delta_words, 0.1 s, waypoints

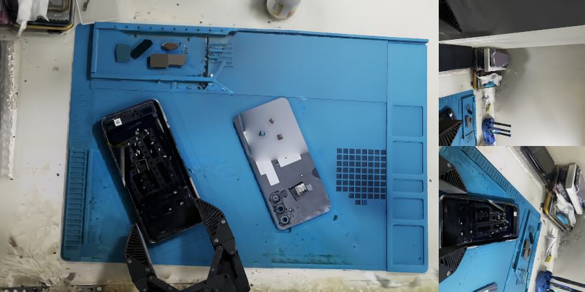R -15 697 -4, -32 56 76, 92 0 39, 73. L -227 499 -46, 12 27 95, 99 -3 -12, 108. Camera 709, 6 99 11, 100 -6 0

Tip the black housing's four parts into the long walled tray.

R right 1 down 3 near 1 tipaway 0 close 23
